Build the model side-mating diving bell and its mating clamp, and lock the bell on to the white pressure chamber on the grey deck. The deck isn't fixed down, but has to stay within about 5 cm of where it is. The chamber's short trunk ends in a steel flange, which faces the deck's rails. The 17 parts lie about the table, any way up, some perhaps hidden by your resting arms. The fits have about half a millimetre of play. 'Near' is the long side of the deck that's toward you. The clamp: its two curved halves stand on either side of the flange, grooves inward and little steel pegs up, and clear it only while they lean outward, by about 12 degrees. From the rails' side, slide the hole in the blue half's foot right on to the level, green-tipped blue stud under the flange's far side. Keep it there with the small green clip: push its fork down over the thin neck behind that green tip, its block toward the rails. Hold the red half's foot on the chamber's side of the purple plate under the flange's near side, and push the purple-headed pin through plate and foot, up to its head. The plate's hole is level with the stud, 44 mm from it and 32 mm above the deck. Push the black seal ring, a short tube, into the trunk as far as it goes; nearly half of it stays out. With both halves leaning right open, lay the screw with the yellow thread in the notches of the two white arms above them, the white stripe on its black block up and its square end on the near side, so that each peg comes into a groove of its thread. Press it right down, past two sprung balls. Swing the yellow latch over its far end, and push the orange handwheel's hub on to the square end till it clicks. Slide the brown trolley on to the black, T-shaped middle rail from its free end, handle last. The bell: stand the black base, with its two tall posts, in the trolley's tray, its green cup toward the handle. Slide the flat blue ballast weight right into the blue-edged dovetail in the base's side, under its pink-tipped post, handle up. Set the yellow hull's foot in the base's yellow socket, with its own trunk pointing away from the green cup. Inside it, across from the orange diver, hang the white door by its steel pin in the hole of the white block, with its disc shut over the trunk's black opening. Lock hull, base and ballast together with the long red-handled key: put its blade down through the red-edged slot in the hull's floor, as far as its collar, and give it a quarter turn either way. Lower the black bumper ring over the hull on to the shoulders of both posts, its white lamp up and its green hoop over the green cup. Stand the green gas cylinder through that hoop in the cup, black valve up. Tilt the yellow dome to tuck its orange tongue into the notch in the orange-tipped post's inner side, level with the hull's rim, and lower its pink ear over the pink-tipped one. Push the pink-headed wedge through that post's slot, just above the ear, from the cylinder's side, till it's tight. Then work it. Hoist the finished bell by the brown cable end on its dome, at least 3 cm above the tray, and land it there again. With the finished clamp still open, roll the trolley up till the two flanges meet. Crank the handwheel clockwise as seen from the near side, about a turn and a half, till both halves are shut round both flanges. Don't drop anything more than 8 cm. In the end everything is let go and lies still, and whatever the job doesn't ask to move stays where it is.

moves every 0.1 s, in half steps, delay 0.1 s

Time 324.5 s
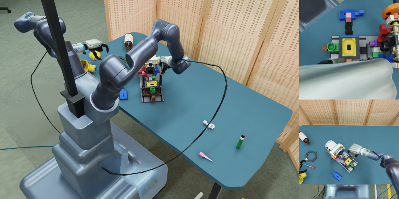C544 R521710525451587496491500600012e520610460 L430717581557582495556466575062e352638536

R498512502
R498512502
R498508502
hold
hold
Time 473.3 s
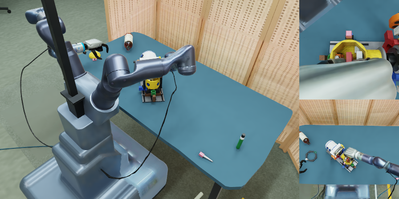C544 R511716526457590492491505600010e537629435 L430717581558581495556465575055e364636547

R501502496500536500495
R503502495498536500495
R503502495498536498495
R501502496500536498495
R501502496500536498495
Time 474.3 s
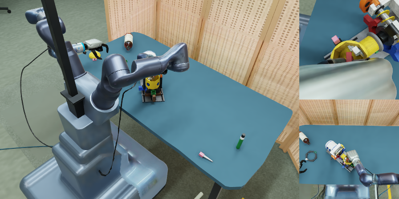C544 R511716525460590518550505586010e532634446 L430717581558581495556465575055e364636547

R499502494500536500495
R499502494500536498495
R499502496498536498495
R499502496498536500495
R497502494500536500495
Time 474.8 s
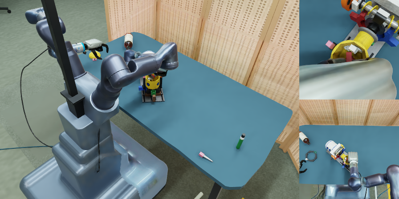C544 R510716524468589531577506563010e521641459 L430717581558581495556465575055e364636547

R497502494498536498495
R495502495498534498495
R495502495498534500495
R493502495498536500495
R493502495498536500495
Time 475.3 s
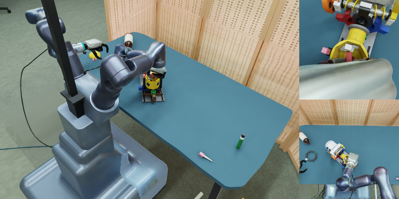C544 R510716524480590540594505534010e509645467 L430717581558581495556465575055e364636547

R491502496500534500495
R491502498500534500495
R493502497498520500495e467490518
R493502497e489488508
R498502498
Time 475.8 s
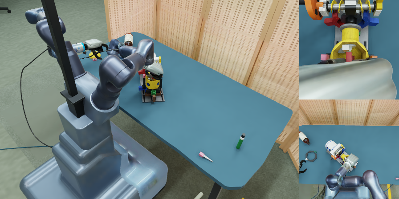C544 R509716523490590543599505513010e499646473 L430717581558581495556465575055e364636547

hold
R500502498500500500519
R500502498500500500519
R500500498498500500510
hold
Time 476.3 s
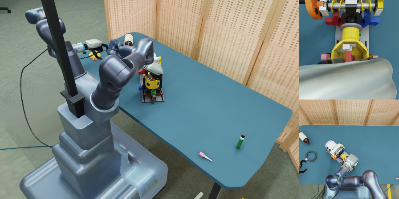C544 R509716523489590542599505514018e499645473 L430717581558581495556465575056e364636547

hold
hold
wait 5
R500476500 L505502505498492502474
R500454500 L510504510496486503474
R519444492500494498539 L517506513494480503491
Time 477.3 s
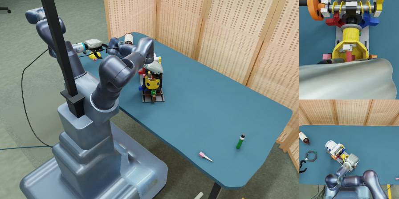C544 R509711523490590542599505513018e501642473 L431717582557582497553466578033e365636547

R536446483497490496539 L517508515495476505500
R543458480497494494519e541454488 L518508511494480503500
R548472475497492493505e541456482 L513510514494480503500
R557480469495488493500 L510512519493478505500
R567482465492488491500 L510512521491478504500
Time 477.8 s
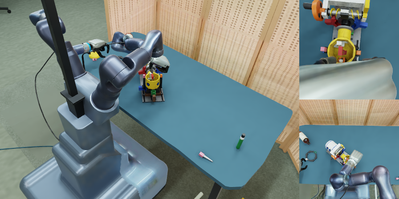C544 R520701518490592539597501523054e511633469 L433720587551586505538472588033e368638549

R543490480495494495500 L506508513494488501500
R539488479497494496500 L503510514494488503500
R547482471495488495500 L500518520491482508500
R564476464492488491500e543454457 L504520522489480506500
R539488479495492495500e524462475 L504512511493488503500
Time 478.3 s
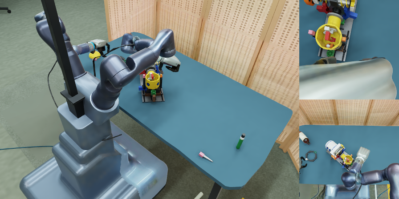C544 R533696512493594534595496532054e522626460 L433723592546588506525480595033e374639551

R536484475493494495500 L501512514495488505500
R543478468491488496500 L498516521491482508500
R558470461493490493500 L500516524489480508500
R536484475495494497500 L503510516494488503500
R534482475495494497500 L501508514494488503500
